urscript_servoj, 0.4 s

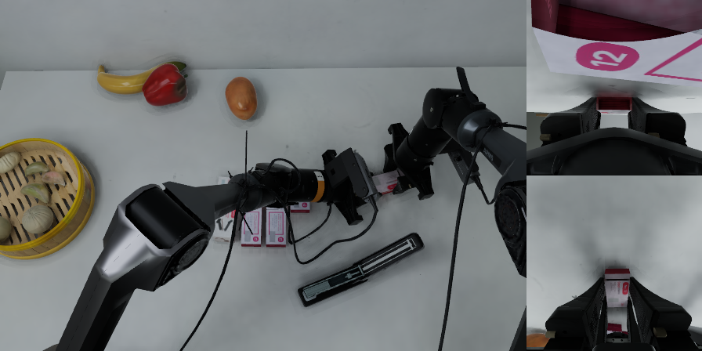R joints 8 122 -81 10 56 75, 382 -209 18, -5 15 -99, -96 -29 0, 39. L joints -42 135 -85 67 -29 -47, 366 -160 16, 24 -81 -54, 95 30 -2, 36. Camera 3 2 830, 43 4 -90, 3 -100 -3
servoj([0.1390, 2.1219, -1.4062, 0.1681, 0.9829, 1.3137]) # right
rq_move(156) # right
servoj([-0.7273, 2.3615, -1.4779, 1.1687, -0.5082, -0.8125]) # left
rq_move(162) # left

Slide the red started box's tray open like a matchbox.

servoj([0.1203, 2.1236, -1.4104, 0.1667, 0.9881, 1.2970]) # right
rq_move(124) # right
servoj([-0.7299, 2.3597, -1.4778, 1.1697, -0.5082, -0.8119]) # left
rq_move(166) # left
